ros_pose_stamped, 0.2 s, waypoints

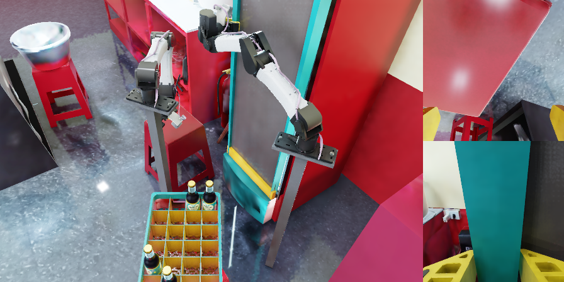R 448 139 174, 92 -39 0, -39 -92 0, 32. L 245 438 -359, 1 27 -96, -100 4 0, 90. Camera -816 -333 817, 63 29 -72, 42 -91 0
right_pose: {position: {x: 0.4480, y: 0.1388, z: 0.1741}, orientation: {x: 0.692, y: -0.139, z: 0.694, w: 0.139}}
right_gripper: {position: 0.0325}
left_pose: {position: {x: 0.2445, y: 0.4380, z: -0.3586}, orientation: {x: -0.686, y: 0.715, z: 0.094, w: 0.097}}
left_gripper: {position: 0.0901}

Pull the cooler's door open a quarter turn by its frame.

right_pose: {position: {x: 0.4241, y: 0.1517, z: 0.1741}, orientation: {x: 0.696, y: -0.116, z: 0.698, w: 0.122}}
right_gripper: {position: 0.0000}
left_pose: {position: {x: 0.2447, y: 0.4382, z: -0.3586}, orientation: {x: -0.686, y: 0.715, z: 0.094, w: 0.098}}
left_gripper: {position: 0.0906}
